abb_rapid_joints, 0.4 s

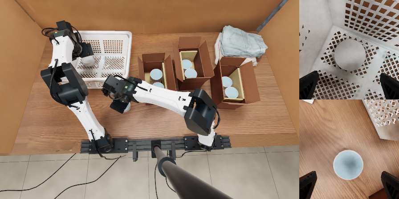R joints 63 115 95 -48 0 0, 218 172 114, 18 33 -93, 88 -47 0, 90. L joints 18 128 114 -53 -1 0, 504 408 109, 36 12 -93, 31 -95 -1, 90. Camera -27 33 790, 34 -1 -94, -3 -100 0
T_ROB_R: MoveAbsJ [62.8,114.8,94.8,-47.6,0.1,0.5], vmax, fine, tool0;
T_ROB_R: g_MoveTo 90.4;
T_ROB_L: MoveAbsJ [17.9,128.5,113.9,-53.2,-0.6,-0.4], vmax, fine, tool0;
T_ROB_L: g_MoveTo 89.8;

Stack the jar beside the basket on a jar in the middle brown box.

T_ROB_R: g_MoveTo 91.2;
T_ROB_L: MoveAbsJ [17.9,128.8,114.9,-54.2,-0.4,-0.6], vmax, fine, tool0;
T_ROB_L: g_MoveTo 91.0;
